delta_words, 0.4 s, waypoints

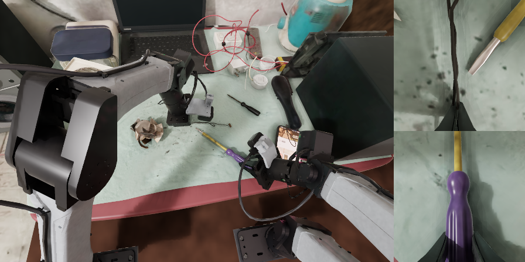R 179 513 163, -58 72 39, 64 11 76, 20. L -2 519 299, 26 96 0, -5 1 -100, 1. Camera 533, 6 89 46, 100 -6 0

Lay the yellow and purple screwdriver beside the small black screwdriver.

R right 43 up 32 away 5 tipaway 5 ccw 7 tipright 4 close 20 L right 1 down 7 near 6 tipnear 2 close 1
